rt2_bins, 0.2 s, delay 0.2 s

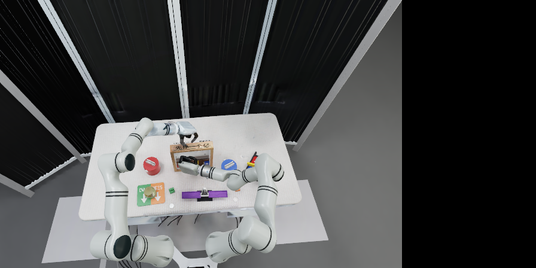R 459 -1 147, 84 -10 -54, -5 97 -25, 0, tips -12 101 98, -31 107 129, -29 87 77, -41 86 60, -60 81 54. L 497 -7 218, -50 -16 -85, 51 -85 -15, 31, tips 17 93 113, 42 118 138, 36 84 80, 49 85 63, 64 81 53. Camera -121 -46 1233, 55 -2 -83, -6 -100 -1

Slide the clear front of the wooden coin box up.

0 129 128 137 128 128 128 255 128 128 128 128 128 128 128 128 128 128 128 128 128 128 128 127 128 128 128 128 129 182 128 128 128 128 128 128 128 128 128 128 128 128 128 128 128
